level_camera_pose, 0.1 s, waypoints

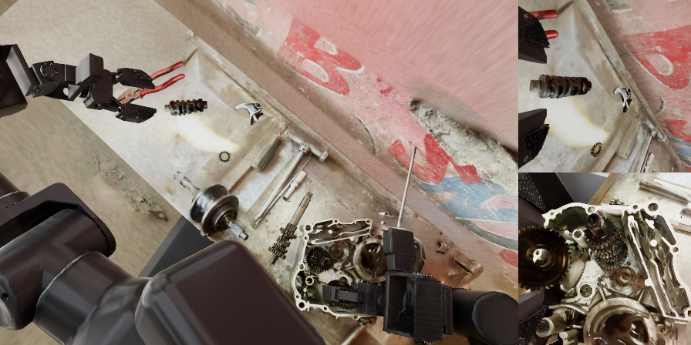R 182 843 -133, -30 95 -6, 95 28 -16, 72. L -269 905 334, 74 66 8, 10 1 -100, 54. Camera 1007, 0 99 16, 100 0 0
R546711217470595494595528484072 L433726333574566508510501400054

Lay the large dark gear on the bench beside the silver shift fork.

R554703234470594514595530506030 L433726333574567508510500400054
